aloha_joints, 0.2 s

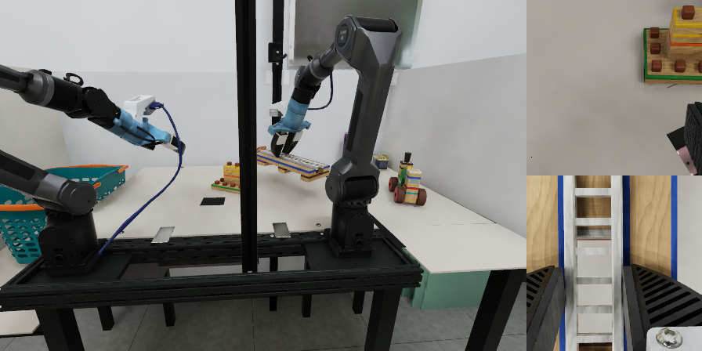R joints 9 83 -59 13 48 -32, 332 -187 132, 36 23 -90, 58 -82 2, 31. L joints -27 45 -22 -8 14 11, 251 160 167, 75 -38 -54, -47 -88 -3, 95. Camera -494 -54 318, 95 -8 -31, -9 -100 0
[-0.473, 0.789, -0.392, -0.144, 0.245, 0.187, 0.99, 0.162, 1.442, -1.035, 0.228, 0.835, -0.566, 0.32]

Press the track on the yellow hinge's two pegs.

[-0.606, 0.934, -0.292, -0.132, -0.112, 0.170, 1.00, 0.246, 1.477, -1.150, 0.229, 0.903, -0.595, 0.00]
